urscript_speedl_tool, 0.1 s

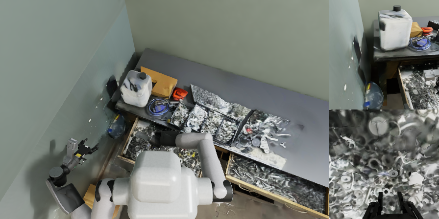R -89 1447 341, -10 99 11, 51 -4 86, 28. L -437 1134 286, 31 56 77, 92 3 -39, 70. Camera 1293, 0 91 40, 100 0 0

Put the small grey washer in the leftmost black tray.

speedl(in_tool([0.001, 0.002, -0.008, 0.00, 0.00, 0.00]), a=5) # right
rq_move(154) # right
speedl(in_tool([0.000, 0.000, 0.000, 0.00, 0.00, 0.00]), a=5) # left
rq_move(0) # left
